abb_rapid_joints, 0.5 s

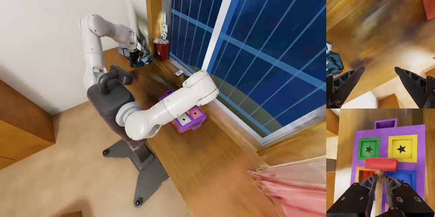R joints 38 -67 -65 -90 87 21 48, 414 -124 160, -14 29 -95, 96 -20 -20, 17. L joints -60 -63 103 -87 -88 24 -52, 402 422 234, 0 1 -100, -70 -71 0, 82. Camera -110 -435 913, 41 40 -82, 70 -71 0
T_ROB_R: MoveAbsJ [37.6,-66.9,-65.5,-89.5,87.1,21.0,47.8], vmax, fine, tool0;
T_ROB_R: g_MoveTo 16.7;
T_ROB_L: MoveAbsJ [-60.3,-62.9,103.5,-87.4,-88.2,24.2,-51.9], vmax, fine, tool0;
T_ROB_L: g_MoveTo 81.8;

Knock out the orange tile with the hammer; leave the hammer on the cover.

T_ROB_R: MoveAbsJ [35.4,-66.8,-65.5,-88.9,87.3,20.2,46.0], vmax, fine, tool0;
T_ROB_R: g_MoveTo 40.0;
T_ROB_L: g_MoveTo 82.4;
